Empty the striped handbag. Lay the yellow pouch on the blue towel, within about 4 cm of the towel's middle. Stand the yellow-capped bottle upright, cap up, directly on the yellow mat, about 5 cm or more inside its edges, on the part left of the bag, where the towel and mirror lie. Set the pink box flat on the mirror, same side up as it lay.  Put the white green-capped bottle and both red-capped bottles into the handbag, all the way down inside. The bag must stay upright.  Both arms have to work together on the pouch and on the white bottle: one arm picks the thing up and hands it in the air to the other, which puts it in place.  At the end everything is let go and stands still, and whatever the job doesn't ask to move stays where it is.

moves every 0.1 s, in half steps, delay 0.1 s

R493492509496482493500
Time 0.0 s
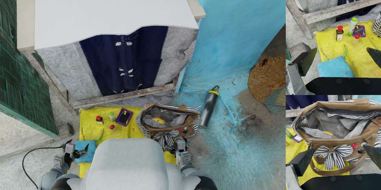C565 R546809331485559580599503516102e578733190 L413814325522559578597497474101e403726187

R485484518493464483500
R481464539491438473500
R472456547487418466500
R478448557492410458500
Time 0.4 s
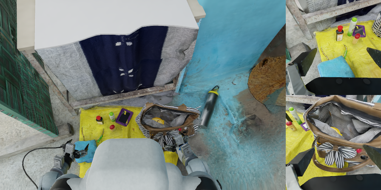C565 R541807333468569565587493549102e594732202 L413814325522559578597497474101e403726187

R474454555493406457500
R476468547497406455500e614436728
R487476545503408454500e562450703
R488486539506406455500
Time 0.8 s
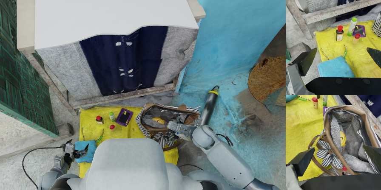C565 R535799342458585531520476595102e622725248 L413814325522559578597497474101e403726187

R488488539508408458500
R485494541510408459500
R482500541512406461500
R479514543513406462500
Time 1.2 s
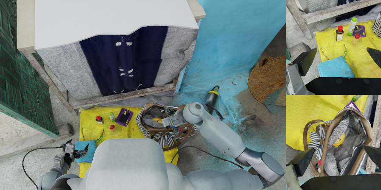C565 R533798349472595511446475580102e618726277 L413814325522559578597497474101e403726187

R478526546514408464500
R474542543513412467500e448490605
R475552545511416468500e450480597
R487542533508438474500
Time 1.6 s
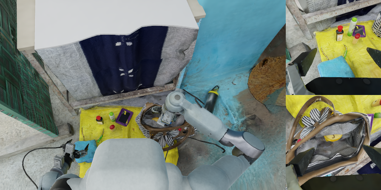C565 R528806358491599509404489525102e608727297 L413814325522559578597497474101e403726187

R490530522507458484500
R498516513502480492500e491484524
R497506502e499482517
R502498503
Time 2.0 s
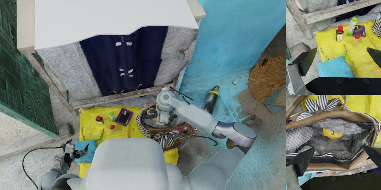C565 R527810361496599510400495507102e604726304 L413814325522559578597497474101e403726187

R500500500
hold
hold
R497530488491500501500
R493558476482502501500
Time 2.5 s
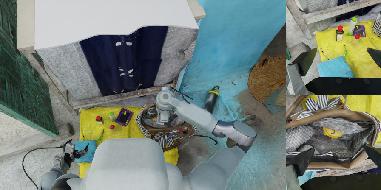C565 R526811361496600508400495507102e603725306 L413814325522559578597497474101e403726187

R497590479484502500500e480508517
R502606487491502501500e479508515
R511606496
R508600498
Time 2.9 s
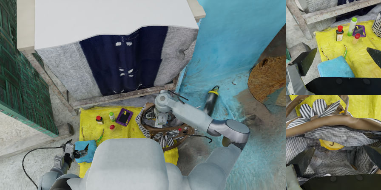C565 R525830359494600501400494508102e599728307 L413814325522559578597497474101e403726187

R504576495
R506552494
R503536498
R502532496e490498511
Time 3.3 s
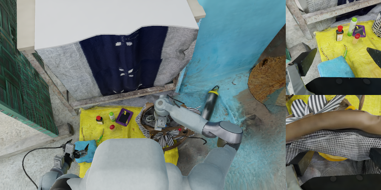C565 R525842358495600500401495508102e595732308 L413814325522559578597497474101e403726187

R502520496499498498475e494492513
R504508502501498497475
R499502503500500500482
R500502500500500500489
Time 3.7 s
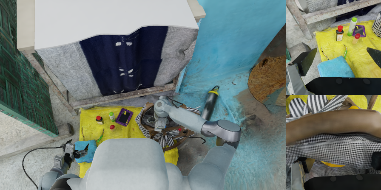C565 R526845358495600500400495508088e594732309 L413814325522559578597497474101e403726187

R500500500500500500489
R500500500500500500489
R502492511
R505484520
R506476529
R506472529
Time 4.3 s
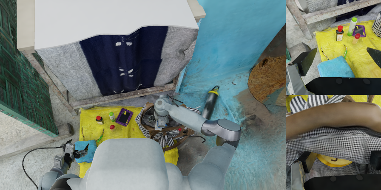C565 R526842360495600500400495508088e595730310 L413814325522559578597497474101e403726187

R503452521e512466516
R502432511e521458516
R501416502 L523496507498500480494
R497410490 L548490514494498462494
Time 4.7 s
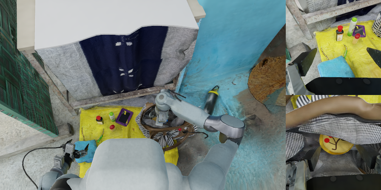C565 R527830362496600499400496508077e597725312 L415813325526558577596490474100e403727187

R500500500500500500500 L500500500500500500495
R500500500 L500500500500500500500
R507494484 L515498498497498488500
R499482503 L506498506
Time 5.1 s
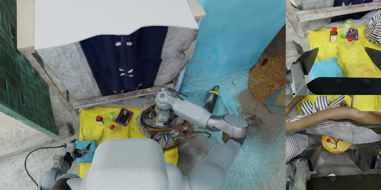C565 R527826361496600499400496508077e598723312 L418813326530557576595483475096e403728188

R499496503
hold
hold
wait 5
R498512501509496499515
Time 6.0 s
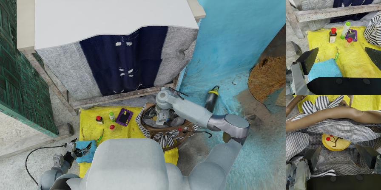C565 R527826362496600499400496508077e599722311 L418813326530557577595483476095e403728188

R495526503519494500515
R494540490514494501520
R495544487512494500512
R498550492506496499508
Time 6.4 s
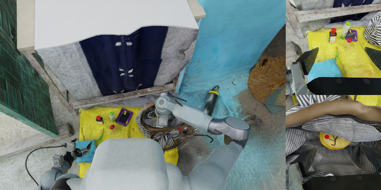C565 R527832364496599513400495504099e600725309 L418813326530557577595483476095e403728188

R498558489
R500550496
R502540496
R501532497
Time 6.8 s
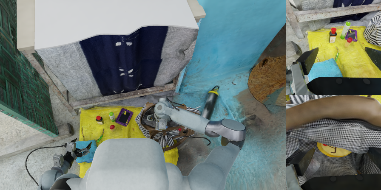C565 R526841363496599513400495503101e598728309 L418813326530557577595483476095e403728188

R500530496
R500520496500500500475
R501512495500500500475
R500506496500500500482
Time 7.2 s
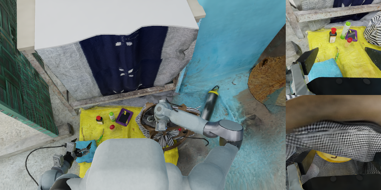C565 R526844363496599513400495503088e596730309 L418813326530557577595483476095e403728188

R500504496498500501489
R500504496498500501489
R500504496500500500489
R500504496
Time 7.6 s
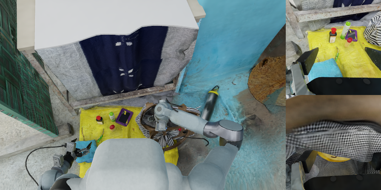C565 R526844363496599513400495504088e597730308 L418813326530557577595483476095e403728188

R500504496
R500502496
R500502496
R500502496
R501502497
R501502497
R501502497
R501502497
R501502497
R503488501
R503474505
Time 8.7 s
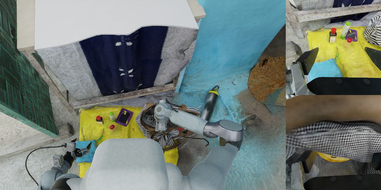C565 R526844362496599513400495504088e597729308 L418813326530557577595483476095e403728188

R502450511
R499432517
R493414516 L521494504497498483500
R493404509 L540490509494496466500
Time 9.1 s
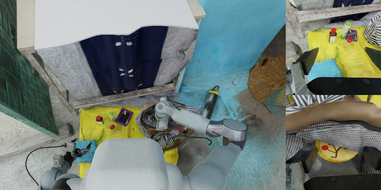C565 R528834361497599511400496504088e600725308 L420812326532556576595478476095e404730189

R479392496502502503490 L564486518492494447488
R465386484503502505490 L579482523489492434488
R425400479504510511490 L586480528487490431482
R393416477503518517490 L589480529486492429488
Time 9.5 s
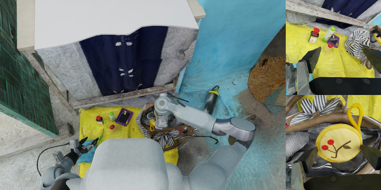C565 R521815357494599512401493509088e601722310 L436808330550543575576437485082e407737193

R368436478503522512490 L593478531482494427483
R365450487503528505490 L591480532479494429488
R361472497500532496490e374508582 L592476534478496432482e502538543
R371488509497536488490e349494587 L591476532476498435488e492532545
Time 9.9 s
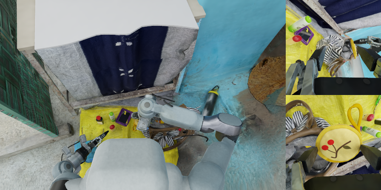C565 R493806352493599512405490530088e586725318 L456802337565522573532405500062e414748200

R409494519502528487490 L570488519480502454488
R440498517501522490490 L550490514487502466493
R476500514500512493490e456478524 L521496508494500482500e489506516
R491494512e487476517 L507500503e479496508
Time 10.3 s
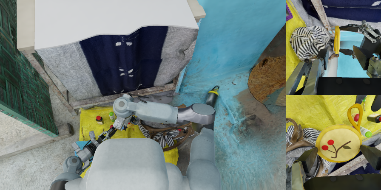C565 R479807352502599511410497544088e567725328 L466800341569511571506401510050e414752205

R505492516
R501494509
R501494509
R499494510
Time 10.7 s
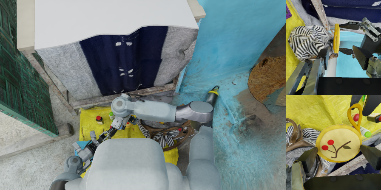C565 R479806353503599512410497544088e565723329 L467800341570512571506401510050e412752206

R500494507
R499496505
R499496503
hold
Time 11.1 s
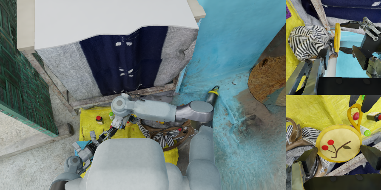C565 R479806354503599512410497544088e566722330 L467800341570512571506401510050e413752207

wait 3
L516502516
L533506532
L543504544500500500495e483518542
L544508546501500502495e471516550
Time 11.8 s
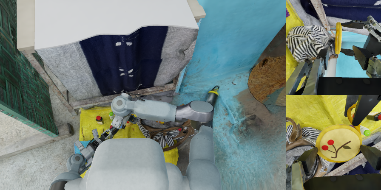C565 R479806354503599513410497544088e566722330 L471801346569512572506401511049e413754210

L538506533501504502491
L529504525500502500493
L514502515500500500460e470500525
L507502508500500500460e455490522
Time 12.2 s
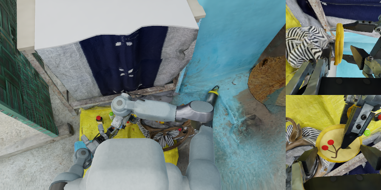C565 R479806354503599513410497544088e566722330 L477802351569512571506401510029e409756216

L503504501501502502471
L505494501502502499489
L503494501502500499491
L504494502502500499491
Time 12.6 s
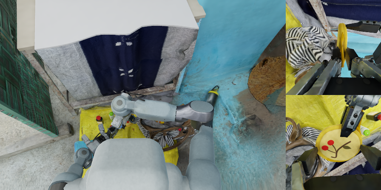C565 R479805354503599513410497544088e566722330 L477803351569513571507401510010e405755218

L504494502502500499491
L503494501
L503494501
L501494502
L501494502
L503496501
L501496502
L501496502
L501496502
L501496502
L501496502
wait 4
R499502498500500500515
R499502498500500500515
R499472494500500500511e504456519 L499504498e471490510
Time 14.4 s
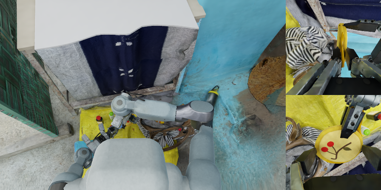C565 R480806354503599513410497544099e566720330 L478799352570509571505400508010e404755219

R498442492e506434529 L494522494494500506491e463486513
R543440526499502503494 L473532481494500506491
R588460543491508505494 L450534474495496503491
R617484563490514506488e600452480 L415556455491492508491
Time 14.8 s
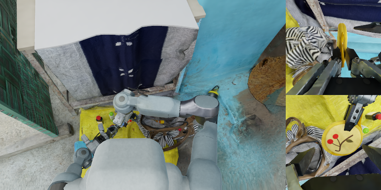C565 R489797357502600508412498547097e574712331 L474803350569512571506401510009e400752218

R614498567491514508491e590450479 L393564445491488508491e444448473
R629508572490514503486 L380572439489488509491e444444475
R627510569489514504491 L382576435488490512491
R620508569490514506487 L381572436490490511491
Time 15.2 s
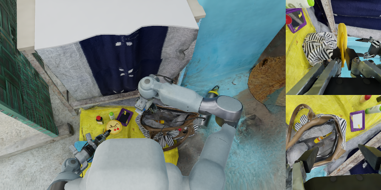C565 R510798368498600501416498554084e589706327 L455813340564517575509402515009e393745213

R616508566490514506491e543468482 L376570436490490511491
R587506548493512504492e525466492 L374572437488490512491
R568502541497508499500 L376570436488490512491
R529500518 L379568437488490512491
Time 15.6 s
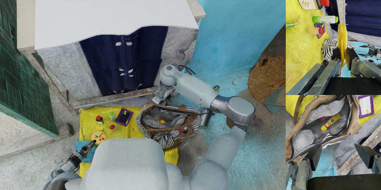C565 R531800380494600494420498560072e597701323 L429826326557526578513403522009e388738210

R511498507 L382566438489490513491
R500496500e500476507 L408550455493494511491
R498496501e498470508 L432536468493496509491e476486514
R502496503 L462518487496498505491
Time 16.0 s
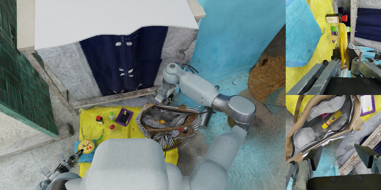C565 R533800380494600494421499561072e597699323 L412836316552533579517405528009e386735209

L482510497
L491502501
L489502502
L489502502
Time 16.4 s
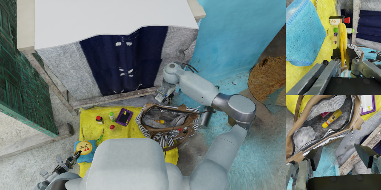C565 R532800381494600494421499561072e597698324 L411836316552533579517406529009e384734210

L491502501
L494502501
L496502500
hold
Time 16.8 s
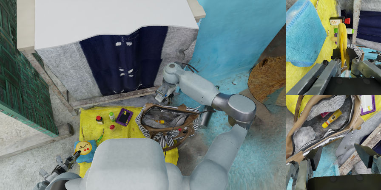C565 R532800381494600494421499561072e597697324 L410837316551534579518406529009e384734211

hold
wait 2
R494512474495486503500 L500522500503500498491
R487522447490472503500 L500546500507498496491
R482550415484456505500 L499558498505498497491
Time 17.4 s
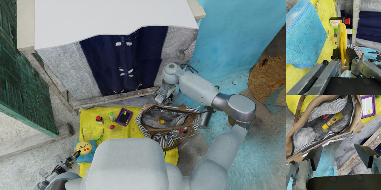C565 R530802376493599490415499553072e596699324 L410840316552531580516405526010e386738214

R478568397480444505500 L496558498503500498491
R477592411483450503500e467532515 L493546500
R479604441488462503500e453540519 L496538498
R491612461488472500500 L498520497500498500533
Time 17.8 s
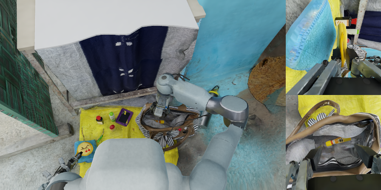C565 R525818359495597477402499519072e591705326 L409850316552529580516404524010e390746220

R495614473492478498500 L502508499500498500533
R500604477495488499500 L503502498500500500526
R504592475 L502500499500500500509
R509568483 L488492477
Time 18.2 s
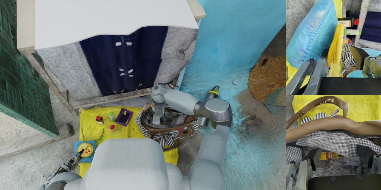C565 R523839354497596473400500508072e582715327 L409851316551529581516404524041e390746221

R505546485 L474484457e480476486
R504534491 L464476443499502503500e469460474
R504530491 L467468440499504505500
R506520494499500498469 L482430462496508525510
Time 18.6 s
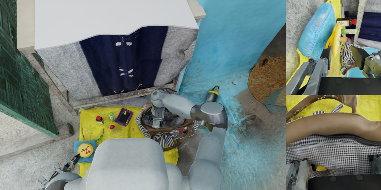C565 R523847352497596473400500509072e579719326 L403846306552530580518405524041e384737216

R505508497499500498469e491492508 L494392485495514543510
R504504500500500500478e494486510 L515384502499516533511
R505502501502498499488 L527410503500514523507
R505502501502500499488 L519454496500508512500
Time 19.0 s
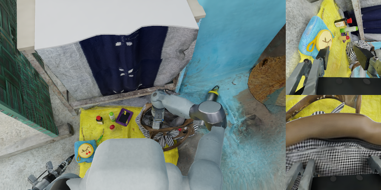C565 R523848351497596472400500508053e578719327 L401828304547546575545414525054e374716207

R504502502501500497488 L512480500e501488490
R504502502 L503498498e508504490
R504502502
R505500501
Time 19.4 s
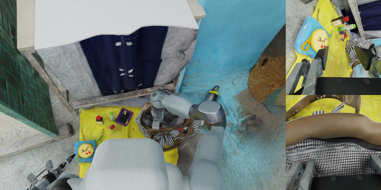C565 R523848351498596473400500508053e578718327 L402826305548546575546414523056e373711206

R504500502
R503500501
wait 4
R503482501
R502464503
R496452516
R493448527
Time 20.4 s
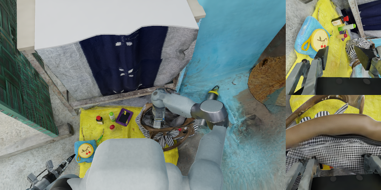C565 R526843353500596473400502509053e581715328 L402826304548546575546414524056e373711205

R495426526500502504490
R492404518500506504490
R484388516500510504490
R476382514500512504490
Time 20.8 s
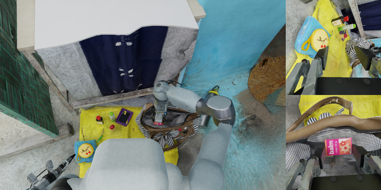C565 R527825357498596472401502514053e585706329 L402826304548546575546414524056e373711205

R436396517499534505490
R400410520498556508490
R377432520496566509490
R368448520494572510490
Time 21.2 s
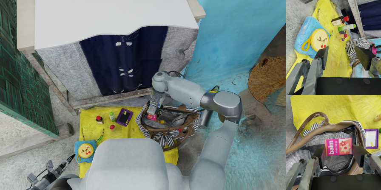C565 R511807361485595474414500551053e586701330 L402826304548546575546414524056e373711205

R369488522494576510490
R378522526496576509490
R399568525497572507490
R411596527499568505490
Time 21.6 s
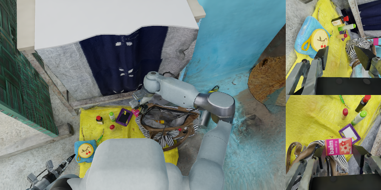C565 R487811368468594487455497589053e580709330 L402826304548546575546414524056e373711205

R430618523497560502490
R440622524497554502490
R447620529498552504490
R454618528497550502490
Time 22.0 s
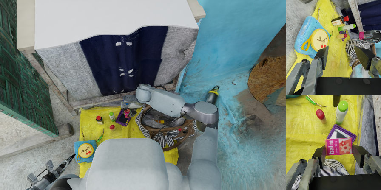C565 R475836374464593500495498600053e568726326 L402826304548546575546414524056e373711205

R465588519498538501490
R473560514498526501490
R486526511499514503490
R490506503
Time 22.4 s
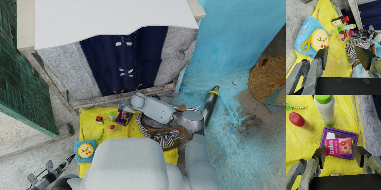C565 R470850377465594506514499599053e559737322 L402826304548546575546414524056e373711205

R493496504
R492496502
R492496502
R491496501
R496496500
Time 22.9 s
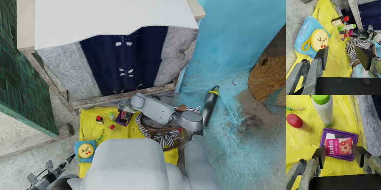C565 R470850377465593506516499599053e558737321 L402826304548546575546414524056e373711205

R496498500
hold
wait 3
R501522502499504498490
R502542503498510497490
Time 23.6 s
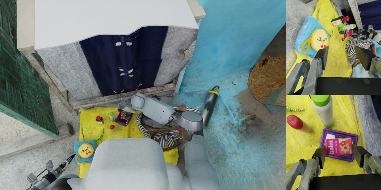C565 R469851378464593507516499599053e556738321 L402826304548546575546414524056e373711205

R505548501498510497490
R508542502501506497490
R509532504
R505526501
